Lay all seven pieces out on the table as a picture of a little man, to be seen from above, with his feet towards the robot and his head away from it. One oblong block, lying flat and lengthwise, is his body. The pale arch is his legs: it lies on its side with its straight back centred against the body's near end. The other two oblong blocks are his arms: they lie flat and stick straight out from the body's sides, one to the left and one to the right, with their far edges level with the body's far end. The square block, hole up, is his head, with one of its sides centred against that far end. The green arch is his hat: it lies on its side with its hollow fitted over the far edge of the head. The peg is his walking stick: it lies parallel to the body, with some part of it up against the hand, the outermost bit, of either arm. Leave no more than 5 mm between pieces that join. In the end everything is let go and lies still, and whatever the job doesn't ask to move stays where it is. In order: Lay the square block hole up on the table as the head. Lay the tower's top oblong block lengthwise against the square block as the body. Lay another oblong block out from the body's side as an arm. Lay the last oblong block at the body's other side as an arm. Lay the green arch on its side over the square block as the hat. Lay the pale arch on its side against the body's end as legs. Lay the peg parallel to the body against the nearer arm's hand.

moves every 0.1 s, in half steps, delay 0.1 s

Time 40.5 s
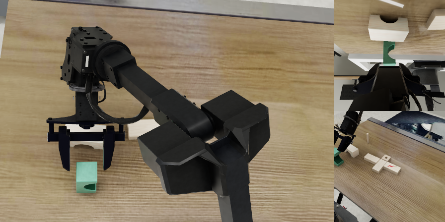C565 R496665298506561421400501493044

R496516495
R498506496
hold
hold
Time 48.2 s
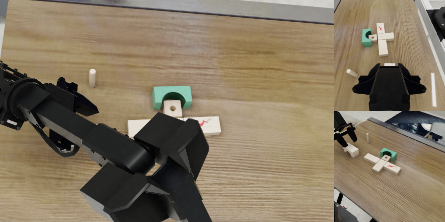C565 R498668316571571498503500600040

hold
hold
hold
hold
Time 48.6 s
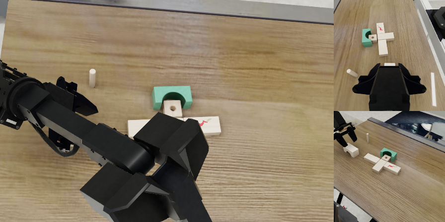C565 R497667316571571498503500600040

hold
R504530501500500500506
R507562500498502499506
R506558499498500499500
R504540501500500500500
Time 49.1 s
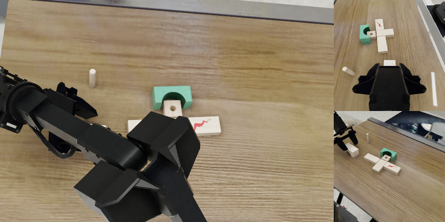C565 R497675316571570497504500600045

R500518503
R502508501
R502504501
R499504502
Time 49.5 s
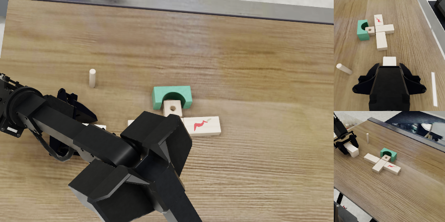C565 R497677316571570497504500600045

hold
hold
hold
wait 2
R500500500500500500476
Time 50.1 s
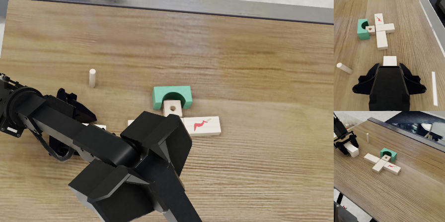C565 R497677316571571497504500600045

R500500500500500500476
R502500501500500500487
R500500500500500500493
R500500500500500500493
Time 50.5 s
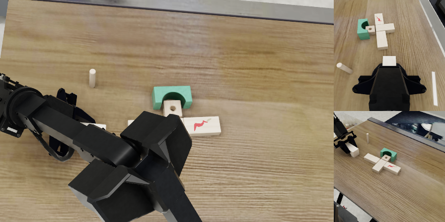C565 R497677316571571497504500600029

R500500500500500500493
R500474507495500506490
R499448514491502513490
R499452512470502528490
R503458512453498537490
R503464512445496554490
